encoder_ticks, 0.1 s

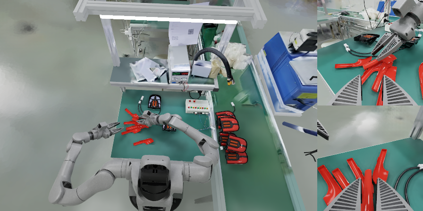R joints -35 -32 -56 -113 39 -54 12, 482 169 57, 28 71 -65, 93 -36 1, 31. L joints 125 52 -41 -117 -38 13 -50, 391 303 106, 56 -64 -53, -75 -66 0, 45. Camera -165 -12 1384, 51 2 -86, 5 -100 1
1653,1687,1412,761,2495,1438,2184,31,3474,2637,1577,717,1614,2200,1474,45

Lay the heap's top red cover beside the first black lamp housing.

1647,1704,1394,793,2478,1464,2183,31,3474,2637,1577,717,1614,2200,1474,45
